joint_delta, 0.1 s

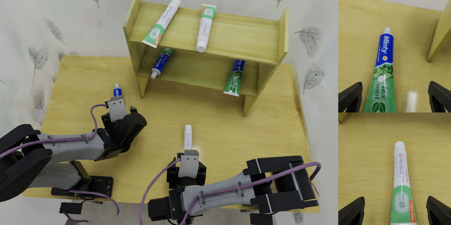R joints 100 106 58 -55 54 107, 87 -28 92, 82 2 -57, 1 -100 -2, 64. L joints -48 77 18 7 -48 -47, 262 206 80, 83 19 -53, 25 -97 5, 68. Camera -102 2 893, 41 4 -91, 5 -100 -2

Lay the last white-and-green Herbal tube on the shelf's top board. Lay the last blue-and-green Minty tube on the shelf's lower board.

R499523484531473497501 L500510483502499500501
